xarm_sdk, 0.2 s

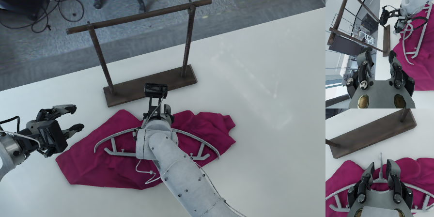R 577 -89 66, 67 -22 -71, -35 -94 -3, 32. L 549 147 259, 38 -87 -33, -73 -6 -68, 45. Camera 237 5 918, 37 -12 -92, -30 -95 0
right.set_servo_cartesian([577.2, -89.4, 65.7, -177.2, -44.5, -22.5])
right.set_gripper_position(226)
left.set_servo_cartesian([548.6, 147.1, 259.1, -115.9, -41.0, -138.7])
left.set_gripper_position(318)

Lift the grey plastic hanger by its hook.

right.set_servo_cartesian([583.6, -93.2, 56.9, -176.8, -44.7, -22.9])
right.set_gripper_position(182)
left.set_servo_cartesian([548.5, 147.1, 258.9, -115.9, -41.0, -138.7])
left.set_gripper_position(323)
